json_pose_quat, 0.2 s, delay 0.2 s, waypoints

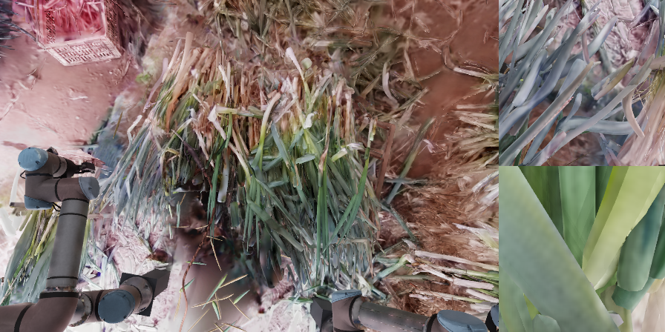R 230 -1109 504, -10 -24 -97, -99 8 8, 24. L 471 710 641, -1 0 -100, -42 91 0, 87. Camera 405 5 1937, 16 3 -99, 17 -99 0
{"right": {"position": [0.230, -1.109, 0.504], "rotation": [0.118, 0.675, -0.726, 0.056], "gripper": 0.024}, "left": {"position": [0.471, 0.710, 0.641], "rotation": [0.005, 0.216, -0.976, 0.001], "gripper": 0.087}}

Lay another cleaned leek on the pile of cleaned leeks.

{"right": {"position": [0.230, -1.108, 0.500], "rotation": [0.118, 0.675, -0.726, 0.054], "gripper": 0.047}, "left": {"position": [0.471, 0.710, 0.640], "rotation": [0.005, 0.216, -0.976, 0.002]}}
